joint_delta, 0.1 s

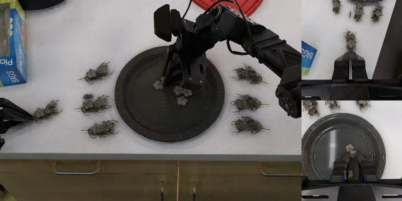R joints 21 68 -38 39 55 -95, 512 13 17, -5 54 -84, 100 7 -1, 18. L joints 21 50 17 -75 51 153, 415 294 16, 30 -68 -66, -92 -40 0, 3. Camera -1 -1 852, 48 5 -88, 3 -100 -4

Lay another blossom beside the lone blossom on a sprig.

R503479499498501506493 L500500500500500500497
